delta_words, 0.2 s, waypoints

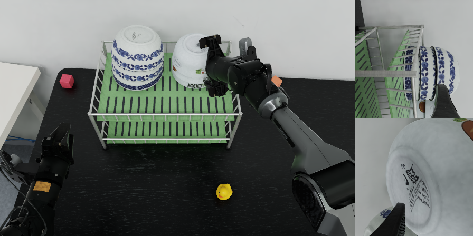R 83 597 536, -30 62 72, 22 78 -58, 99. L -250 597 321, 7 12 99, 9 -99 11, 39. Camera 859, 1 85 52, 100 -1 0

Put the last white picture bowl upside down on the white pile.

R right 19 up 45 near 50 tipaway 1 open 1 L right 0 tipaway 0 open 1
